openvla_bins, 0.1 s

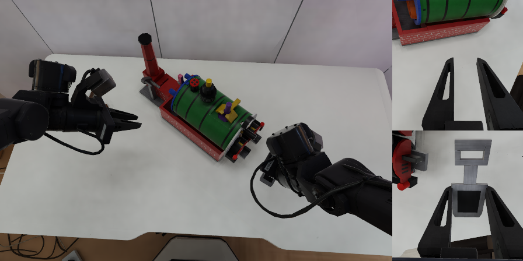R 192 95 616, -5 4 100, 85 52 2, 35. L -142 -21 574, 77 3 64, 50 60 -62, 26. Camera 729, 0 -39 -92

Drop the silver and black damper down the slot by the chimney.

118 125 126 136 124 117 0 131 127 131 124 125 132 64
